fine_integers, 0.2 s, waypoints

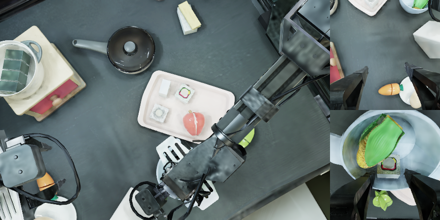R -152 -47 48, 0 -20 -98, 99 13 -3, 46. L -21 193 179, -4 -53 -84, -100 8 0, 59. Camera -113 7 723, 15 -8 -98, -48 -88 0
-15197,-4728,4770,19778,22613,-2327,4570,-2141,19290,17856,18104,-19715,5273,5920

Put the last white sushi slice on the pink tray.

-15218,-4747,4466,19779,22588,-2345,4136,-2121,19301,17837,18119,-19719,5270,5920
